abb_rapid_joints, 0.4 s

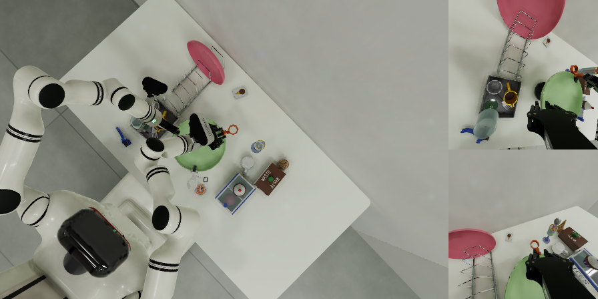R joints 109 117 7 42 76 -68 -68, 471 -11 166, 58 -26 -77, -40 -92 0, 24. L joints -87 -70 19 -79 11 -23 -15, 369 120 131, 9 -36 -93, 25 -89 37, 22. Camera 368 -105 1354, 6 4 -100, 68 -73 1
T_ROB_R: MoveAbsJ [109.2,116.7,6.6,42.0,76.2,-68.4,-68.4], vmax, fine, tool0;
T_ROB_R: g_MoveTo 24.2;
T_ROB_L: MoveAbsJ [-86.8,-70.2,19.1,-79.1,11.4,-23.2,-14.7], vmax, fine, tool0;
T_ROB_L: g_MoveTo 22.0;

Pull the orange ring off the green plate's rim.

T_ROB_R: g_MoveTo 24.7;
T_ROB_L: MoveAbsJ [-86.1,-72.0,18.9,-77.6,11.5,-22.8,-14.7], vmax, fine, tool0;
T_ROB_L: g_MoveTo 8.0;
